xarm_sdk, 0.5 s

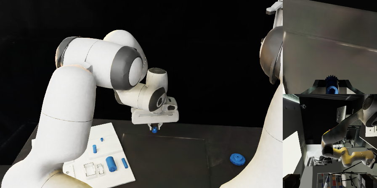R 401 -310 615, -40 91 -11, 4 -10 -99, 78. L 543 7 107, 0 1 -100, 14 -99 -1, 14. Camera -387 31 880, 84 3 -54, 4 -100 0
right.set_servo_cartesian([401.3, -310.3, 615.2, -96.0, 0.1, 23.8])
right.set_gripper_position(850)
left.set_servo_cartesian([542.7, 6.6, 106.9, -179.4, -0.3, 7.9])
left.set_gripper_position(150)

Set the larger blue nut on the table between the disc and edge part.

right.set_servo_cartesian([401.4, -310.3, 615.3, -96.1, 0.1, 23.8])
left.set_servo_cartesian([502.4, -188.8, 87.7, -179.8, 0.0, 2.3])
left.set_gripper_position(0)
